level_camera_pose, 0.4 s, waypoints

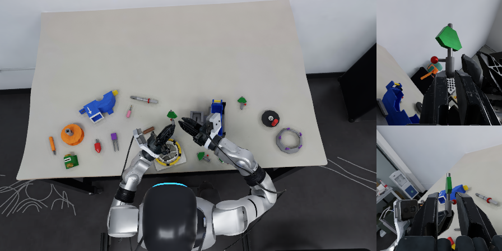R -21 813 305, -81 1 58, 50 53 69, 17. L -58 852 300, 65 -38 65, 26 -70 -67, 8. Camera 1051, -1 94 34, 100 1 0
R495703326419501558550553569017 L486713325565462565526430433008

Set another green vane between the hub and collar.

R495704326419501558550553568019 L486712324565460564524430432000
